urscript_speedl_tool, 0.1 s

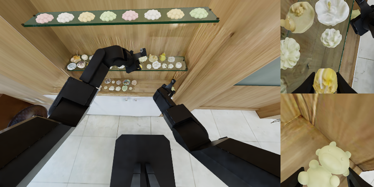R 240 632 383, 54 64 54, 71 -1 -70, 58. L -7 388 398, 57 74 36, 21 30 -93, 28. Base. Camera 716, 0 87 49, 100 0 0

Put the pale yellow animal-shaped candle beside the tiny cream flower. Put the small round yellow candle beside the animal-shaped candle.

speedl(in_tool([0.002, 0.018, -0.038, -0.17, -0.21, -0.03]), a=5) # right
rq_move(122) # right
speedl(in_tool([0.000, 0.000, 0.000, 0.00, 0.00, 0.00]), a=5) # left
rq_move(202) # left
set_base([0.000, 0.000, 0.00])
